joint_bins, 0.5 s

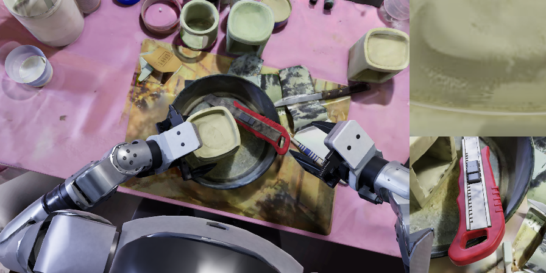R joints 3 -60 -9 -38 39 43 46, 214 -123 138, 35 71 -61, 89 -45 -1, 55. L joints 7 41 -24 -41 -14 41 -22, 184 40 47, 42 -68 -60, -85 -53 0, 81. Camera 82 14 729, 16 4 -99, 23 -97 0

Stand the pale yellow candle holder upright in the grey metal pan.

128 128 128 128 128 128 128 175 181 159 199 89 98 120 104 255
